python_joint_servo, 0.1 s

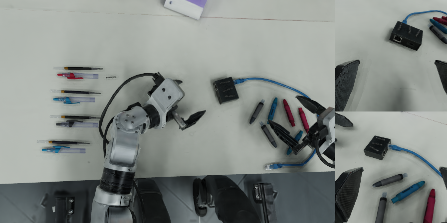R joints -2 -38 -10 -34 33 45 32, 281 -133 84, 69 60 -41, 65 -76 -3, 85. L joints -18 28 -3 -2 -21 30 -49, 311 73 35, 49 -80 -34, -79 -57 22, 85. Camera 133 212 701, 21 -13 -97, 3 -99 14
right.servo_j([-0.027, -0.667, -0.181, -0.600, 0.584, 0.789, 0.565])
right.gripper.move(0.085)
left.servo_j([-0.313, 0.496, -0.057, -0.040, -0.362, 0.531, -0.855])
left.gripper.move(0.085)

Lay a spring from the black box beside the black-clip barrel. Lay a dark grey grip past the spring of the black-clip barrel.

right.servo_j([-0.030, -0.671, -0.186, -0.620, 0.595, 0.828, 0.549])
right.gripper.move(0.046)
